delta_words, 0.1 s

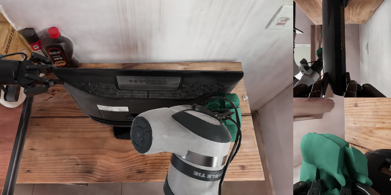R 218 646 220, 66 68 33, -73 68 5, 30. L -258 596 327, 98 20 3, -2 -2 100, 37. Camera 975, 0 92 40, 100 0 0

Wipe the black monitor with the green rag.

R left 49 up 1 near 7 ccw 1 tipleft 10 close 30 L right 0 tipaway 0 close 36
